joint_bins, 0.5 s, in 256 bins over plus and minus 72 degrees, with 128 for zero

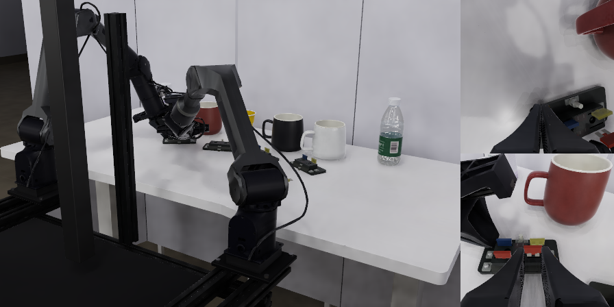R joints 56 138 -95 56 -27 -48, 405 187 40, 75 52 -40, 57 -82 1, 16. L joints 0 109 -67 -21 35 -11, 411 264 19, 29 -21 -93, 38 -87 31, 0. Camera -826 -796 500, 79 53 -32, 56 -83 0

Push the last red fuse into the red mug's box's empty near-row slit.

128 128 129 125 128 131 0 128 128 128 128 128 128 0
